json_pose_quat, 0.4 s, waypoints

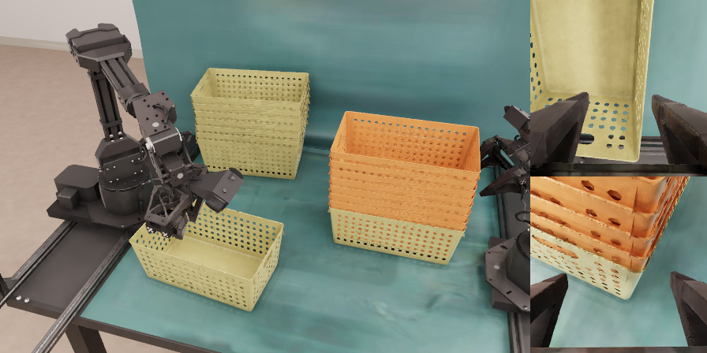R 163 -331 132, -38 77 -52, 90 44 0, 68. L -201 197 192, 11 1 -99, -99 9 -11, 42. Camera -789 -166 807, 75 26 -60, 30 -95 -4
{"right": {"position": [0.163, -0.331, 0.132], "rotation": [0.416, -0.462, -0.739, -0.258], "gripper": 0.068}, "left": {"position": [-0.201, 0.197, 0.192], "rotation": [0.044, -0.673, 0.738, -0.033], "gripper": 0.042}}

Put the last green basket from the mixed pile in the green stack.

{"right": {"rotation": [0.416, -0.462, -0.739, -0.259], "gripper": 0.069}, "left": {"position": [-0.218, 0.197, 0.191], "rotation": [0.036, -0.670, 0.741, -0.037]}}
